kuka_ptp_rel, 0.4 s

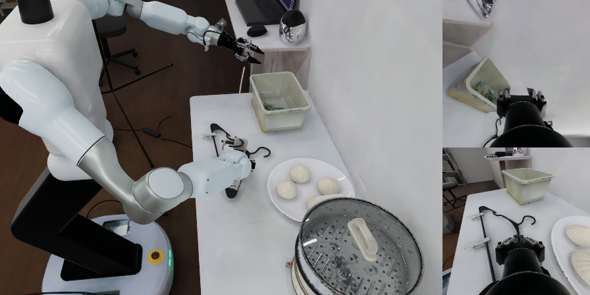R joints -9 62 -57 67 49 -15 -21, 552 50 17, 28 69 -67, 92 -39 -2, 6. L joints 23 -18 27 -73 -138 26 21, 653 396 276, 82 -52 -25, 3 -38 92, 63. Camera 357 -862 974, 8 72 -69, 99 -11 0

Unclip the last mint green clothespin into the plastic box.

R: PTP_REL {A1 -0.27, A2 0.29, A3 -0.08, A4 -0.63, A5 -0.17, A6 0.48, A7 0.01}
R: GRIP(32.4)
L: PTP_REL {A1 -1.42, A2 0.24, A3 2.09, A4 0.06, A5 -0.57, A6 -0.42, A7 0.54}
L: GRIP(64.4)
